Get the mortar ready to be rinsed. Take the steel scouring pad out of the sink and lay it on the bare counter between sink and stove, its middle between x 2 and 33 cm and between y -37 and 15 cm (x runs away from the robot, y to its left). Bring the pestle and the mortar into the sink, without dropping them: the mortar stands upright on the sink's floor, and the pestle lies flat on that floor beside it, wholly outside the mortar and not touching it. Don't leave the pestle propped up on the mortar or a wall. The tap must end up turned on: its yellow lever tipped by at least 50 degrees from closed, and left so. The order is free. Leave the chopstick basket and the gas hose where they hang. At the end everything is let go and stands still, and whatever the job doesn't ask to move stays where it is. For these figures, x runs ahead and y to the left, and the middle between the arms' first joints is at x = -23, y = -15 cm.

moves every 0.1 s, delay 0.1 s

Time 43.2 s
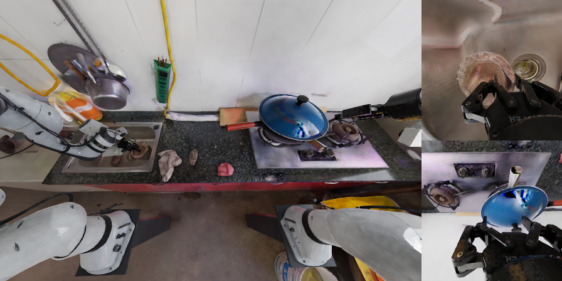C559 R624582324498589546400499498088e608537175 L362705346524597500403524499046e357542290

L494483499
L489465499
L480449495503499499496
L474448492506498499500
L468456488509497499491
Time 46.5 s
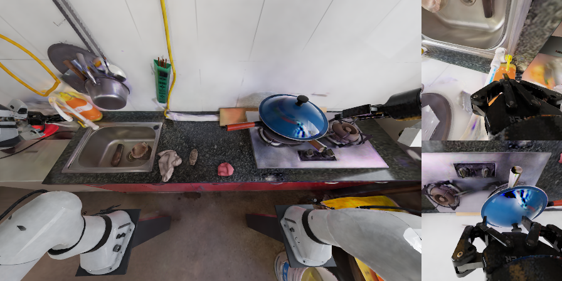C559 R624582324498589546400499498088e608537175 L281647376525576560405532500000e336536265

L497499508
L497500507
L496500507
L497499507
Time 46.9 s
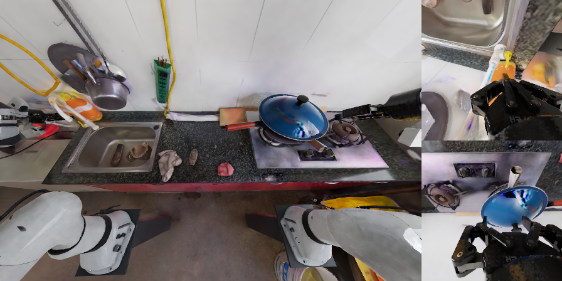C559 R624582324498589546400499498088e608537175 L280647379525576560405532500000e335538267

L498500506
L499500503
hold
hold
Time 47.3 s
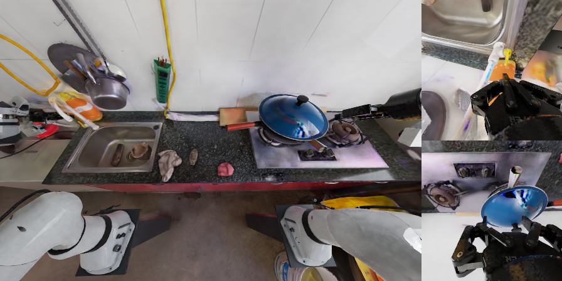C559 R624582324498589546400499498088e608537175 L279647381525576560405532500000e334539268

hold
L497506508
L494512516
L494518516
L496517510
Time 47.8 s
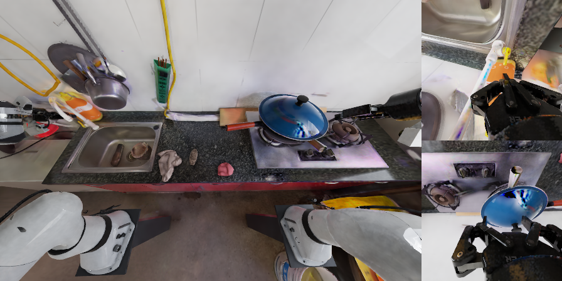C559 R624582324498589546400499498088e608537175 L278651384526576560405532500000e332543270

L499514502
L501513500
L504510494
L507504489
